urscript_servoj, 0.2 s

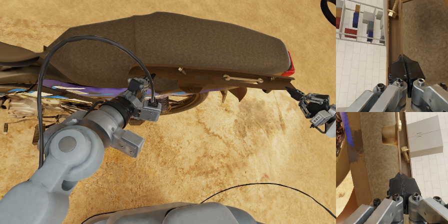R joints -22 -33 11 85 64 36 -64, 410 -422 936, 75 58 -32, 38 2 93, 1. L joints 46 53 -51 -120 -77 -3 18, 438 38 915, 72 -64 -28, -37 -2 -93, 2. Camera 156 205 1407, 32 -35 -88, -12 -94 33
servoj([-0.3798, -0.5678, 0.1904, 1.4783, 1.1221, 0.6271, -1.1133]) # right
rq_move(251) # right
servoj([0.8050, 0.9300, -0.8837, -2.1002, -1.3520, -0.0583, 0.3224]) # left
rq_move(251) # left

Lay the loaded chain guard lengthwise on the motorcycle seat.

servoj([-0.5623, -0.5072, 0.3763, 1.3396, 1.1063, 0.6158, -1.1578]) # right
rq_move(255) # right
servoj([0.9102, 0.9923, -0.9338, -1.9982, -1.3700, -0.0768, 0.3142]) # left
rq_move(255) # left
